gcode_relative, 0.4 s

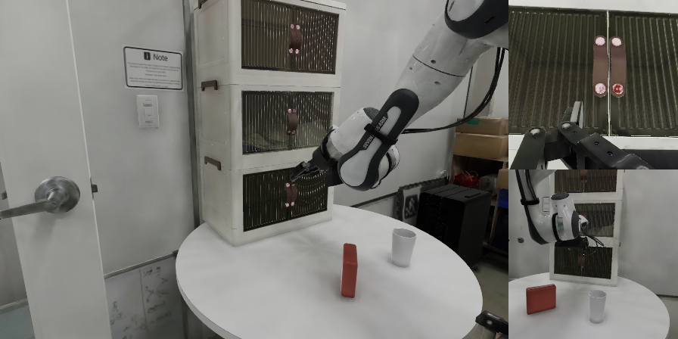R 765 -153 233, 78 -1 -63, 0 100 -2, 87. Camera 46 500 486, 82 -53 -23, -54 -84 0

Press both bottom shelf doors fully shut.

G91 G1 X-8.2 Y0.3 Z1.7 A-0.3 B0.1 C-0.4 S86.5
